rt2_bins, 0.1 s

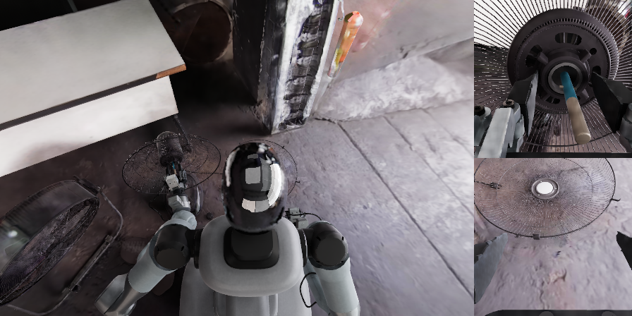R 286 -205 267, 79 13 -60, 15 -99 -3, 92. L 442 329 441, 96 27 -6, 27 -94 18, 47. Camera -190 41 1591, 50 -1 -87, -1 -100 0

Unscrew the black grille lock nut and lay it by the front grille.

0 128 128 128 128 128 128 0 128 128 128 95 119 131 247
